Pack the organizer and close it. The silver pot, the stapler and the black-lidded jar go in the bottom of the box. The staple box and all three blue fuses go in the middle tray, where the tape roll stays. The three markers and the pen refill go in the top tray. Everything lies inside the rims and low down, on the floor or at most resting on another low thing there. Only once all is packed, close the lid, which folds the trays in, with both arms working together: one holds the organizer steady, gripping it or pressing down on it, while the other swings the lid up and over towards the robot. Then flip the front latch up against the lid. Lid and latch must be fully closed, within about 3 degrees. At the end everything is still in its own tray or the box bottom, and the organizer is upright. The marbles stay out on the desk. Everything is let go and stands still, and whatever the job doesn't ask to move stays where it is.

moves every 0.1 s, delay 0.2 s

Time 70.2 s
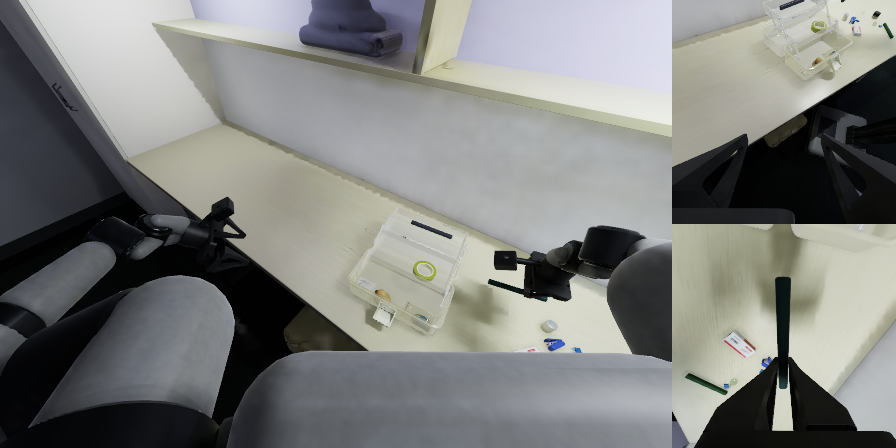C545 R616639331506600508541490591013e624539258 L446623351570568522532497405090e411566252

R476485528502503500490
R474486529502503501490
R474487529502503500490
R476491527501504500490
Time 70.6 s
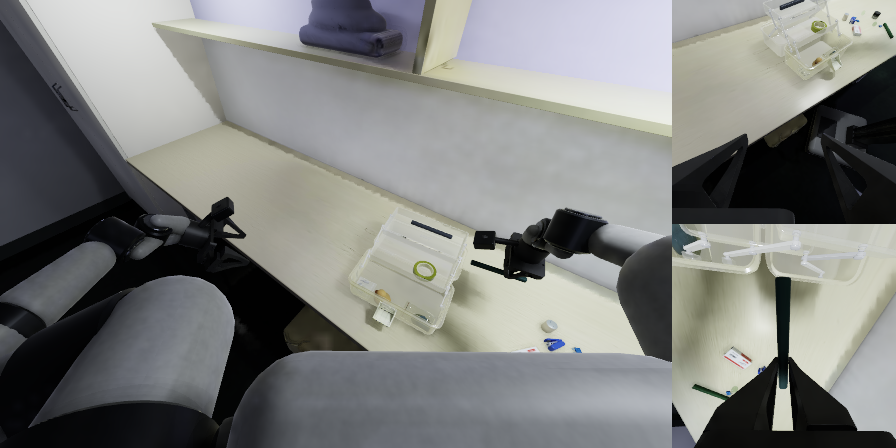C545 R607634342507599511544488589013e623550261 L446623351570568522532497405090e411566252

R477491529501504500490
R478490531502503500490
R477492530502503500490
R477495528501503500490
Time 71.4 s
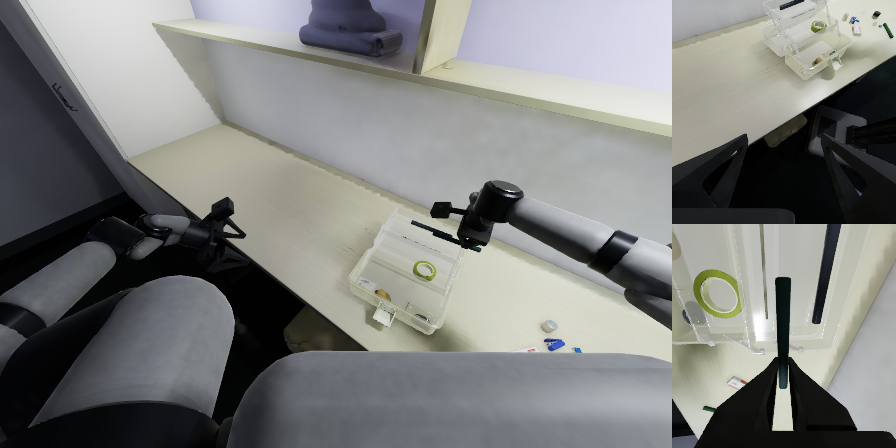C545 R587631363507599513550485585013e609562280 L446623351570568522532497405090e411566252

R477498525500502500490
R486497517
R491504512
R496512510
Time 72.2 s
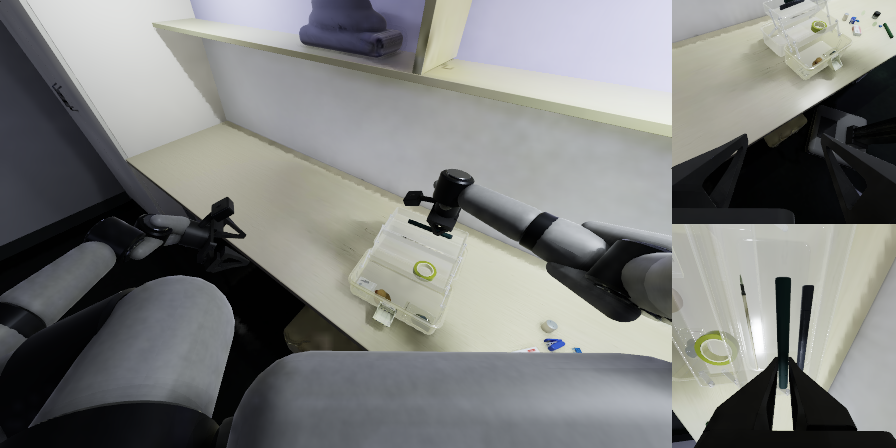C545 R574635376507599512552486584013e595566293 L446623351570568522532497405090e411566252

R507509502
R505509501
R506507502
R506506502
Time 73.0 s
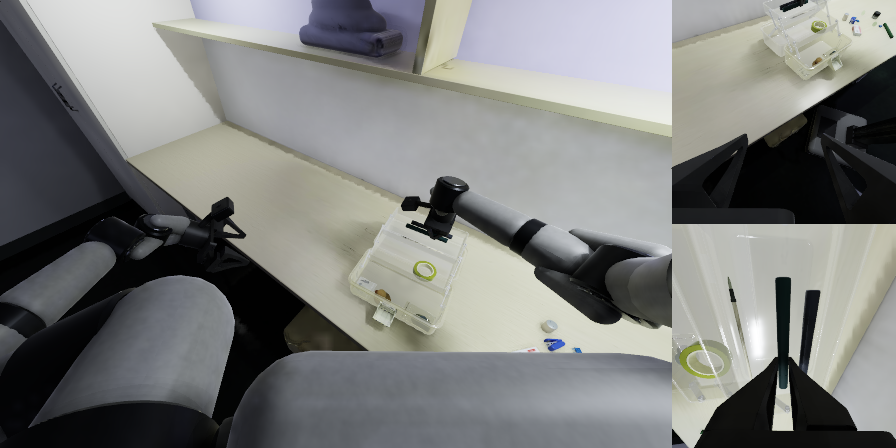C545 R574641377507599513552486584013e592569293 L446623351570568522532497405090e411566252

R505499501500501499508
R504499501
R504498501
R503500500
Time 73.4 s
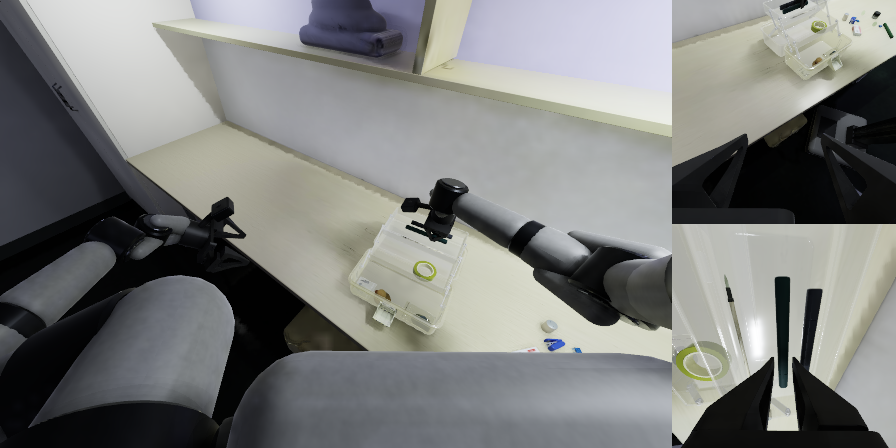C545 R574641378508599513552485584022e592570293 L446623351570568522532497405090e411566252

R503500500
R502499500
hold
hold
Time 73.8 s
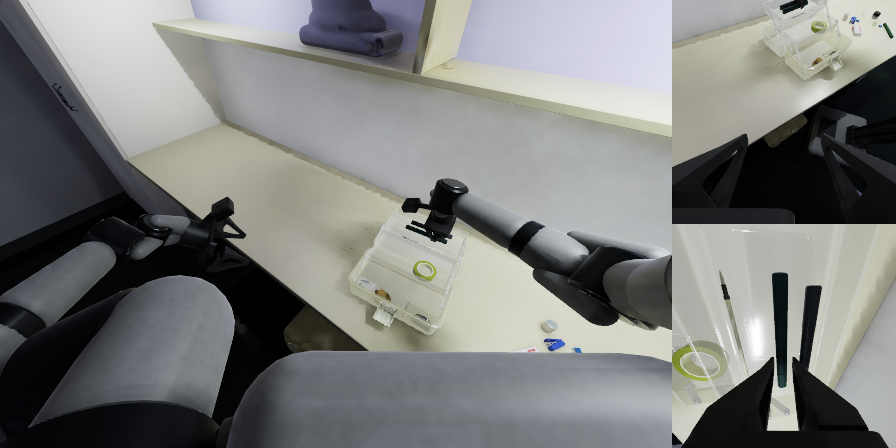C545 R575642378508599513552485584022e592570293 L446623351570568522532497405090e411566252

R500494499
R500489497
R498478496508500503500
R498469496516499505500
R508480483512502504500
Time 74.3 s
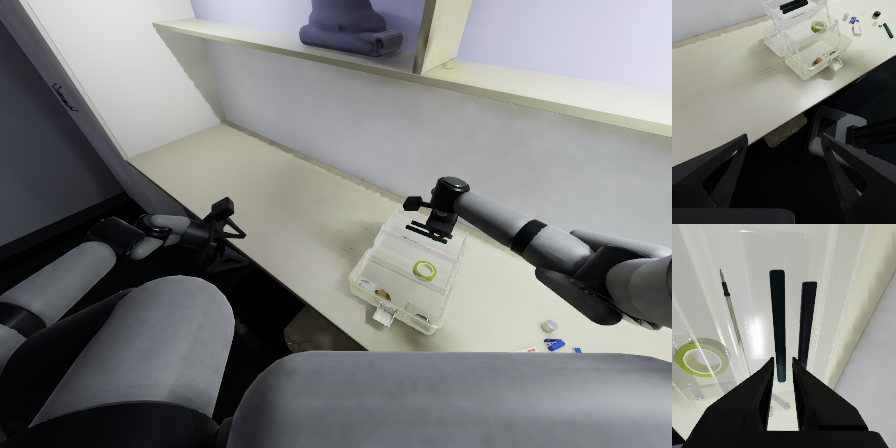C545 R575638377508599515553483583022e594570292 L446623351570568522532497405090e411566252

R519496468504506503500
R522503464499507502500
R520502466498507501500
R520501467498507501540
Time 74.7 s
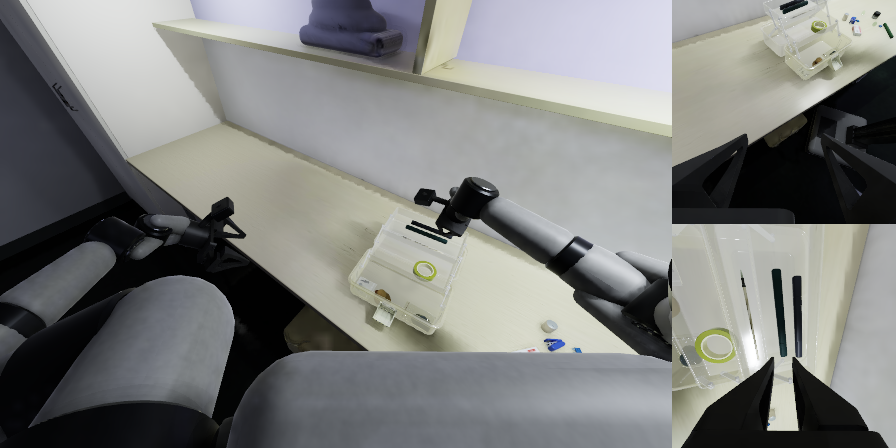C545 R578630371503596528558475577022e604572281 L446623351570568522532497405090e411566252

R520500468498507501540
R520503466497507501540
R519504465496507501533
R518506466496507501521
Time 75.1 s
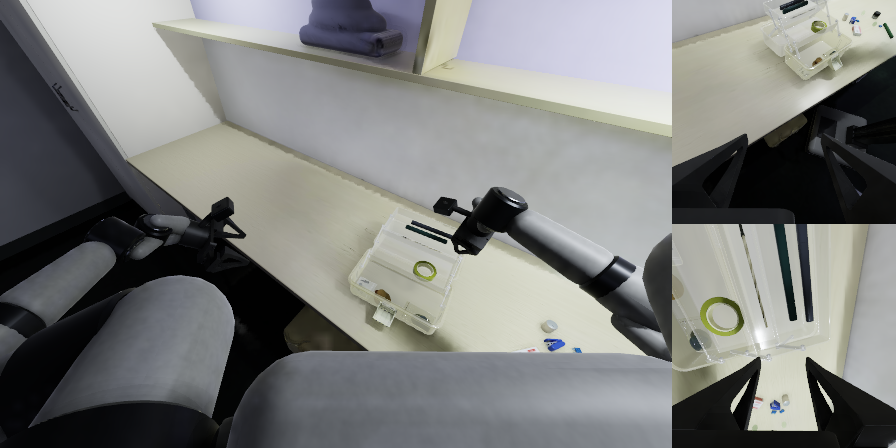C545 R586629359504596526567478571061e610573271 L446623351570568522532497405090e411566252

R518508466495508501508
R516511465493508502500
R516512466493508502500
R515514467492509502500
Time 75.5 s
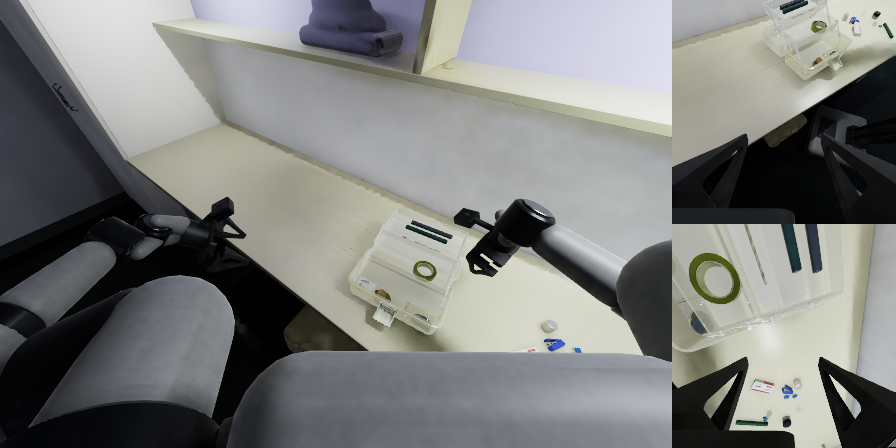C545 R595631347507598521576481563086e614574262 L446623351570568522532497405090e411566252

R513517467491510502500
R512518468490510502500
R517517470491510500500
R521517470490512499500
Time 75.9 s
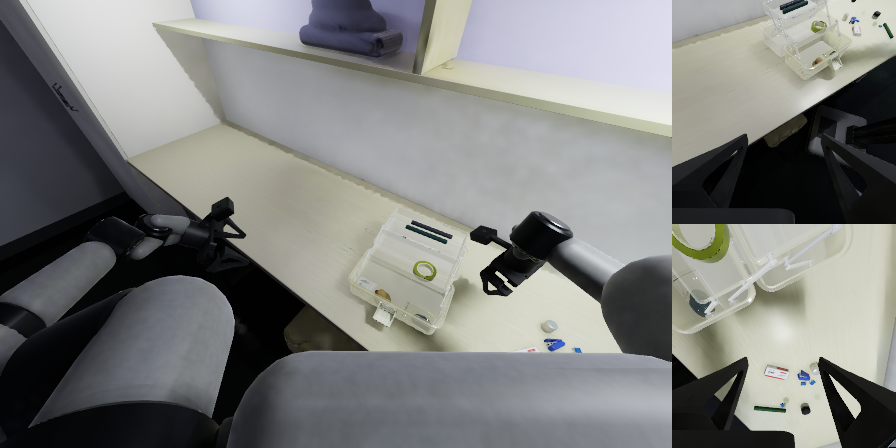C545 R601638332504600508585492552086e617573257 L446623351570568522532497405090e411566252

R523516473490512498500
R519518473490511499500
R517518473490510499500
R517518473490511498500
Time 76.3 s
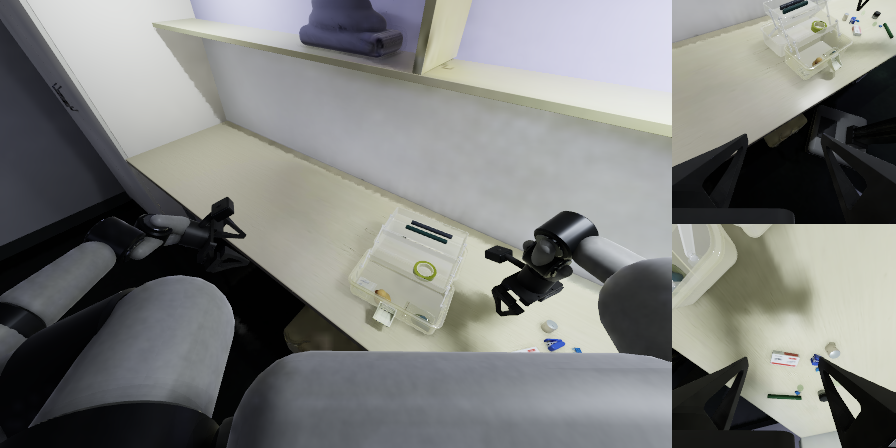C545 R609644323505600495592497539086e619570256 L446623351570568522532497405090e411566252

R516517473491510498500
R510509485495506499500
R506510488496504499500
R506512488496504499500
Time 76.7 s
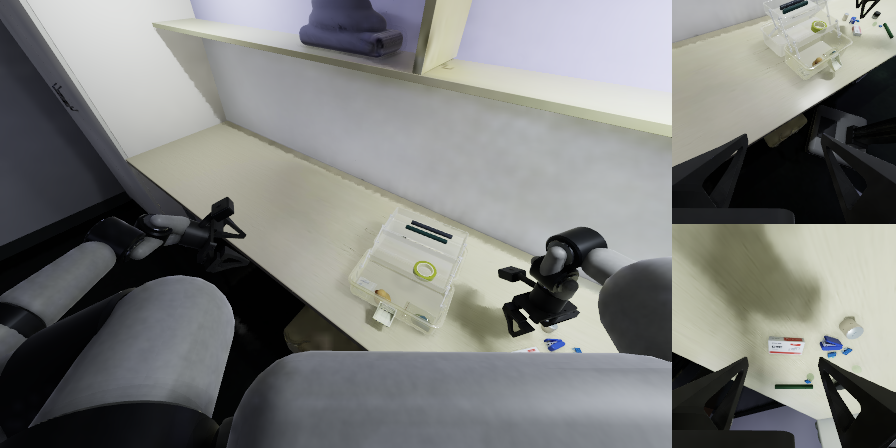C545 R615651313505598482597499526086e619570256 L446623351570568522532497405090e411566252

R505513487496504500500e500495504
R502510490497503500500e501492505
R503503496
R505501502
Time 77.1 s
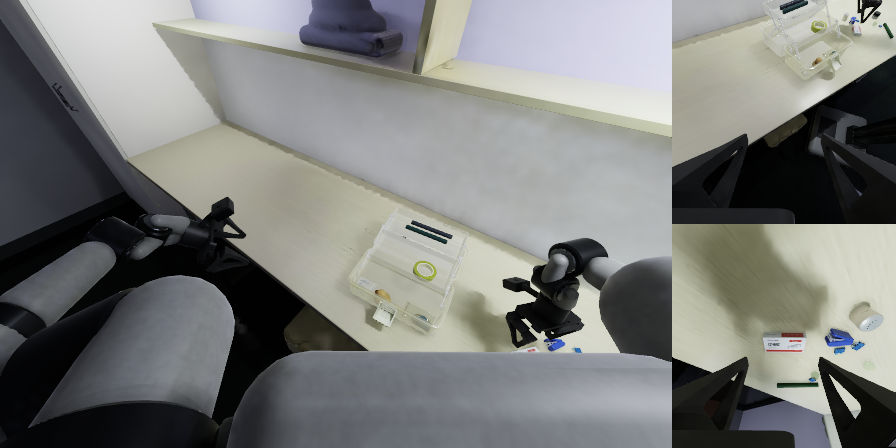C545 R617657307504597476598501520086e619570256 L446623351570568522532497405090e411566252

R502504502
R502506499e501491507
R499507498e501489508
R502504499
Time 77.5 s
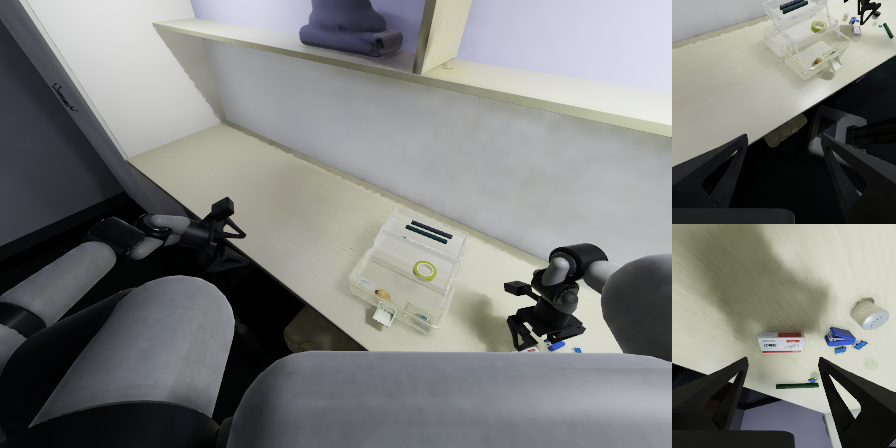C545 R618658307505597476598499519086e619569257 L446623351570568522532497405090e411566252

R504503502
R502502501
hold
Re500494504
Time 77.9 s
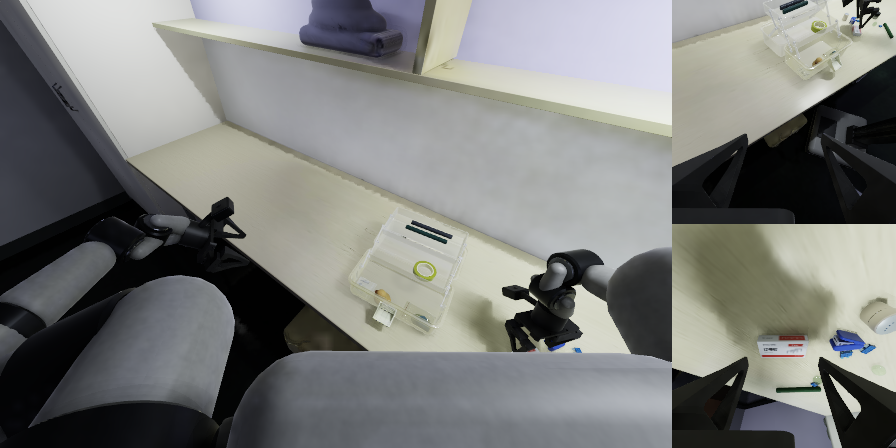C545 R619661306506597476598499519086e619567259 L446623351570568522532497405090e411566252

Re500494504
hold
R502498501
hold
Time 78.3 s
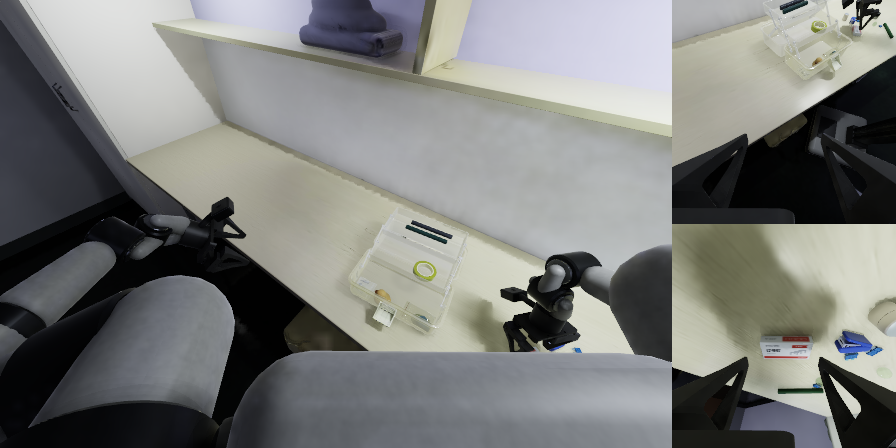C545 R618662305505597475598500520086e619566259 L446623351570568522532497405090e411566252

hold
hold
hold
hold
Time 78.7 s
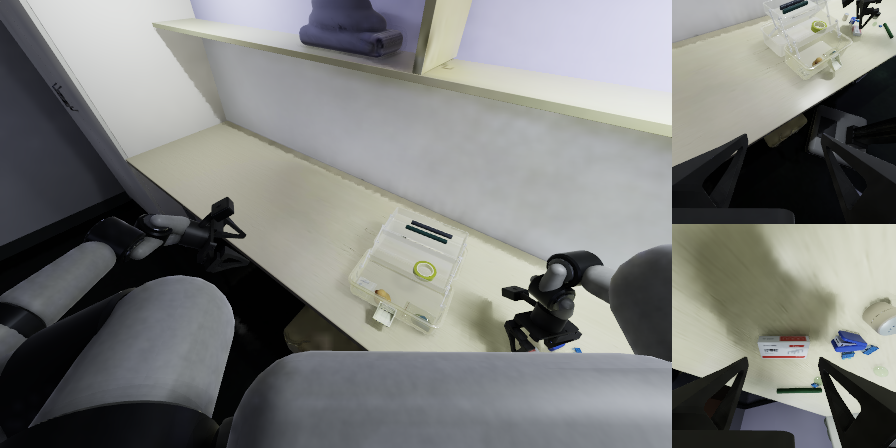C545 R618661306505597476598500519086e619566259 L446623351570568522532497405090e411566252

hold
hold
R501507498
R501513497499499500500
R500516495
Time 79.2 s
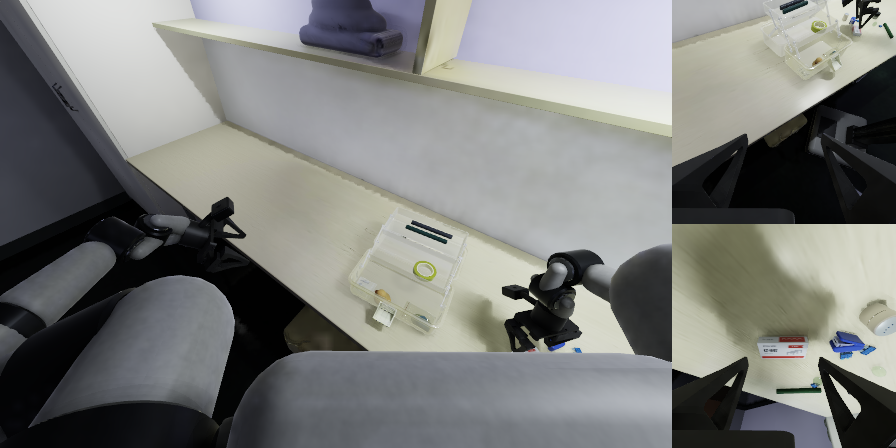C545 R619661306506597476598499519086e619566259 L446623351570568522532497405090e411566252

R495517497
R497512498e498499505
R497508497e499497505
R498503502
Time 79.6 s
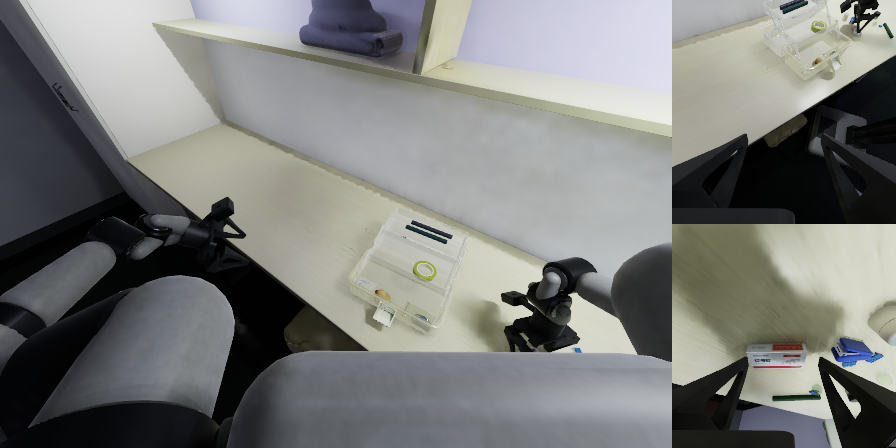C545 R620668304507597475598498520086e618568260 L446623351570568522532497405090e411566252

R500501504
R498501502501500500474
R498501501501500501474
R498500502500500501486
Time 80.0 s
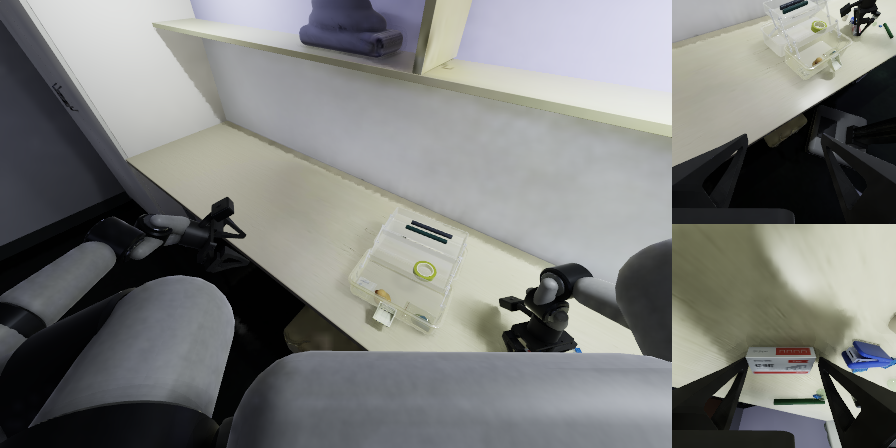C545 R620669303506596474598499520081e618567261 L446623351570568522532497405090e411566252

R498500503500499501492
R498500500500500500492
R498500501501500500491
R499494503
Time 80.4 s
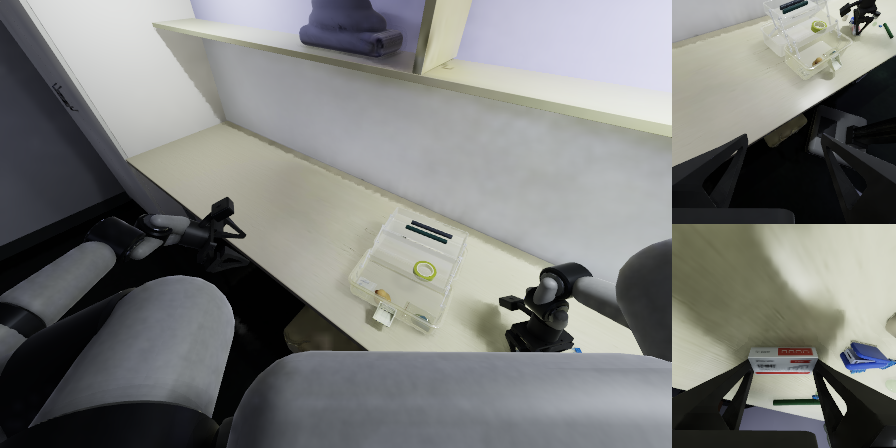C545 R620669303506597475598499521070e618567261 L446623351570568522532497405090e411566252

R501489503
R500478505
R500469504e508474504
R502477506e505479504
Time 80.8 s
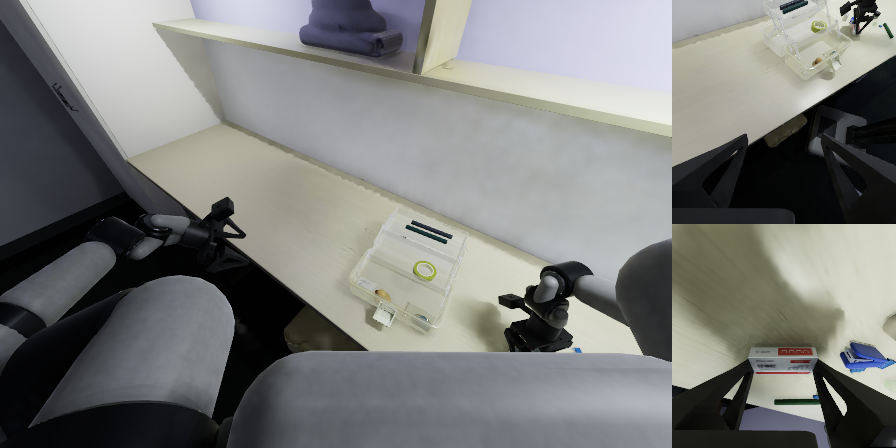C545 R619667304505597475598500520070e618566261 L446623351570568522532497405090e411566252

R505488505
R501498500
hold
hold
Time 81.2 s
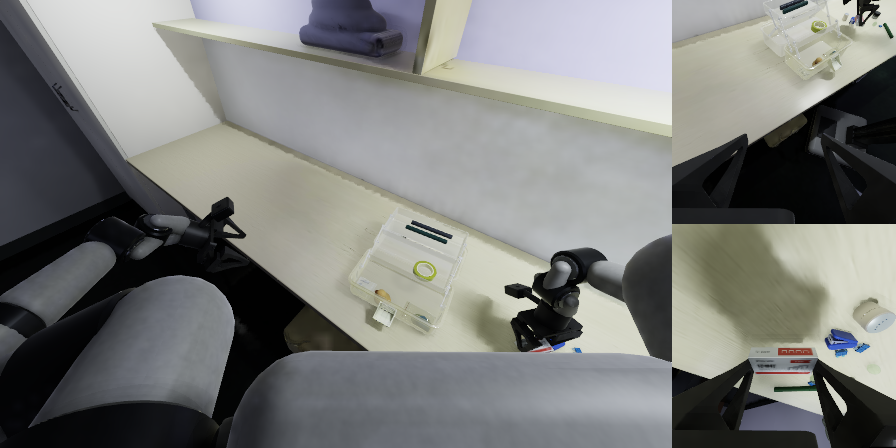C545 R620660306506597476598499520070e620560262 L446623351570568522532497405090e411566252

R492494505502492502490
R486488511505485503490
R482485513505482504490
R487482517506482503490
R487482517507481503490
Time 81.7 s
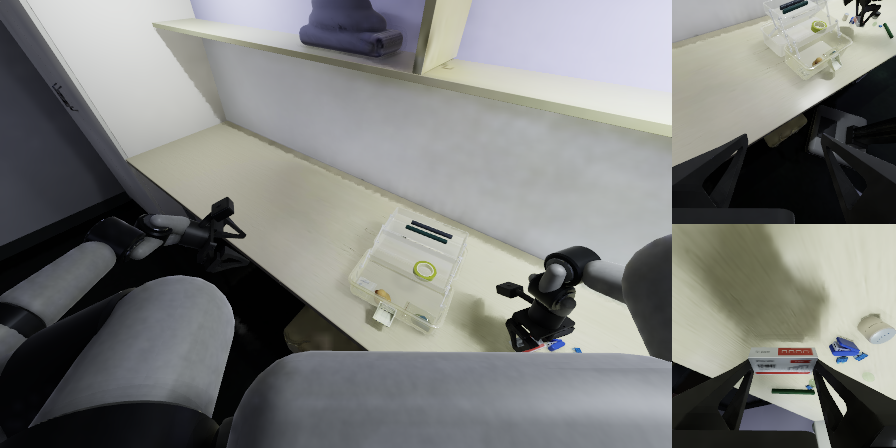C545 R615658308506598480594501533070e621557262 L446623351570568522532497405090e411566252

R485482514506481502490
R485482514506482501490
R484483516506482501490
R485483515506481501490
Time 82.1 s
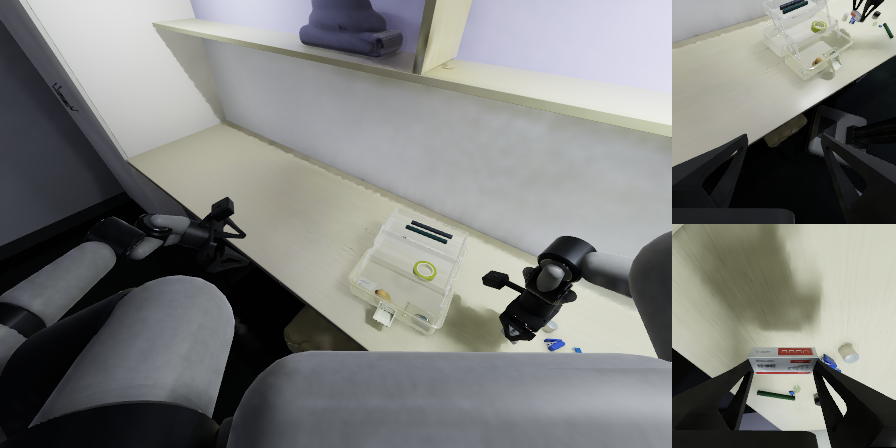C545 R609652315507599491582500558070e622550261 L446623351570568522532497405090e411566252

R485483514506481501490
R485483514506481499490
R485483514505482499490
R483483514505482499490
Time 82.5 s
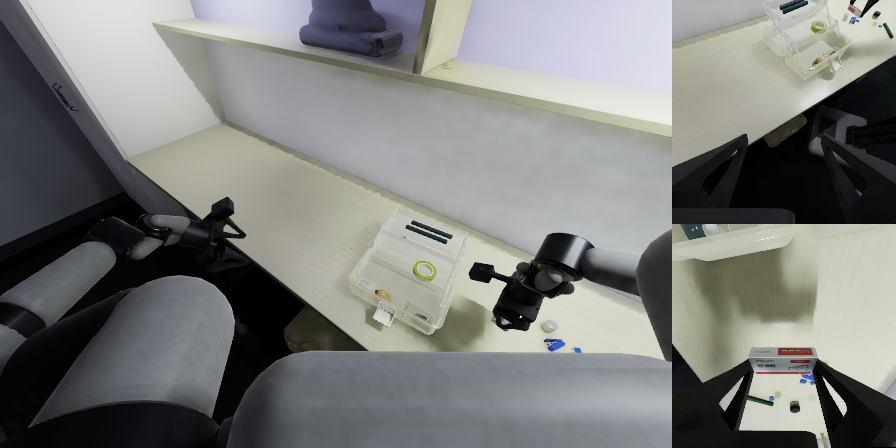C545 R602646321507600502563494577070e622545261 L446623351570568522532497405090e411566252

R485483515506481498490
R484484515505481498490
R483485514504481498490
R481487516504481497490
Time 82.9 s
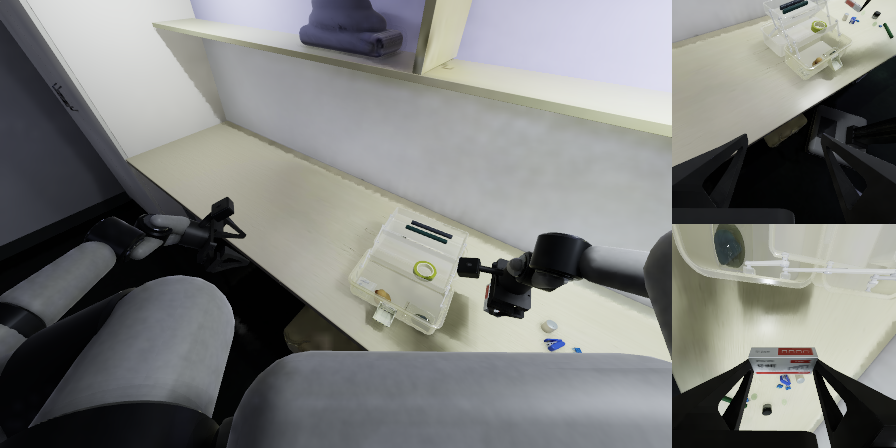C545 R596640327508599512540486591070e622542261 L446623351570568522532497405090e411566252

R479488516504481497490
R476491517504481497490e495497509
R474491517503481497490e494498512
R477491523503482496490
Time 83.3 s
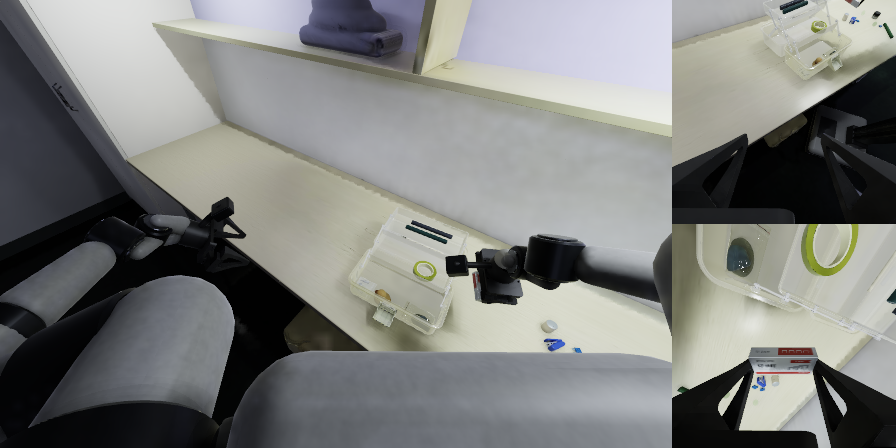C545 R588636332508598520513479597070e622541262 L446623351570568522532497405090e411566252

R478492526504482495490
R475497522503481495490
R473501518501481496490
R473501519500481495490
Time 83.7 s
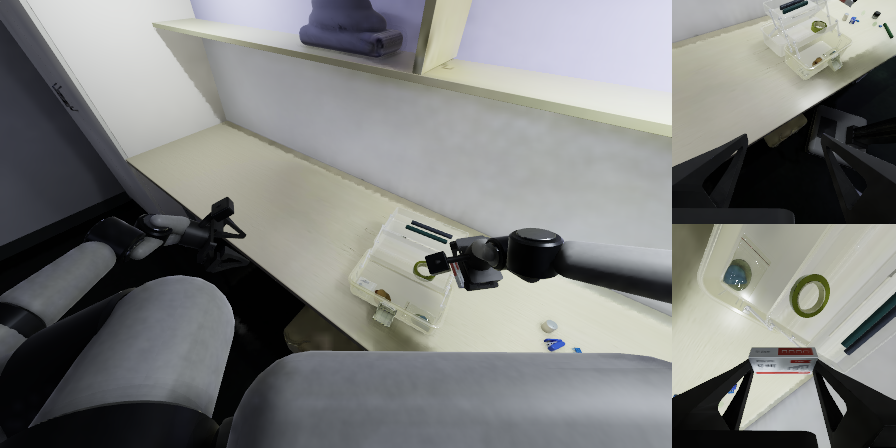C545 R578633341507596527485474595070e619543266 L446623351570568522532497405090e411566252

R474498523501481494490
R473498522502482495490
R473499521502482495490
R474500520501482494490
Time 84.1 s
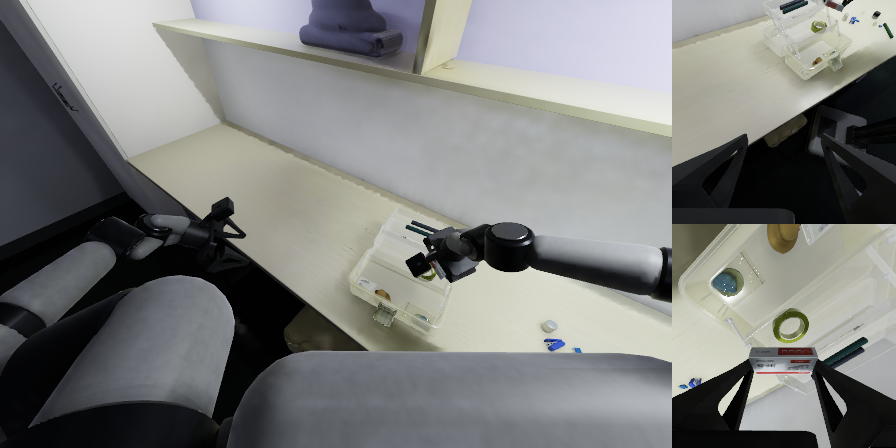C545 R567634349506595530458475587070e616548273 L446623351570568522532497405090e411566252

R474500521501481493490
R473499521502481493490
R474499520502483494490
R484499513501490496490
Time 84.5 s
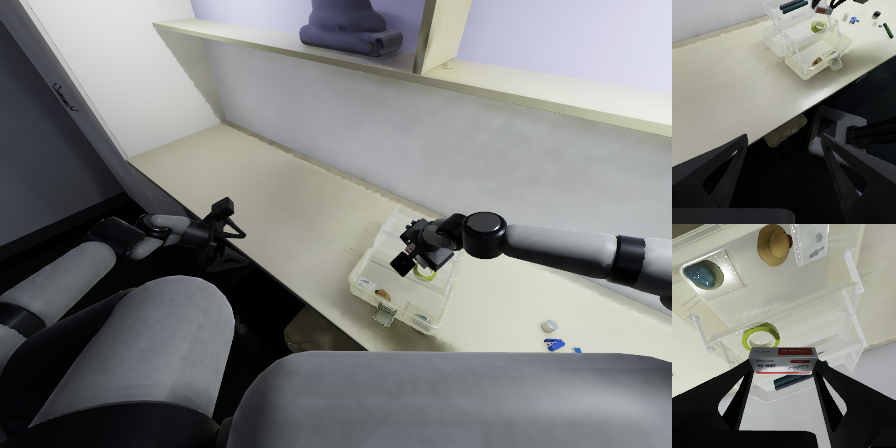C545 R556634357505594534434478572070e611551279 L446623351570568522532497405090e411566252

R488500512500492496490
R489501512500491495490
R489500513501491495490
R489498510501492496490
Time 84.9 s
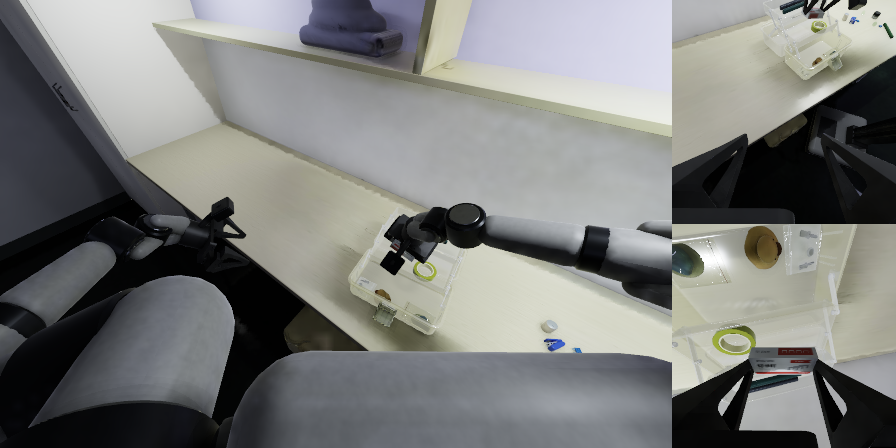C545 R548635362504594535422481559070e606554285 L446623351570568522532497405090e411566252

R496499507501496497490
R502503504499500498490
R504506504498501498490
R504508503497500497490
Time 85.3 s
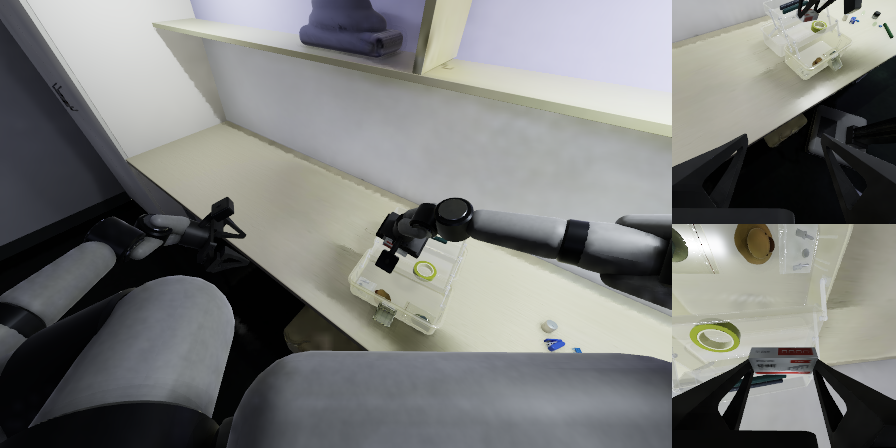C545 R544635365504593536416483551070e603555288 L446623351570568522532497405090e411566252

R502508502497500498490
R502506503
R503506504498501498490
R502504502
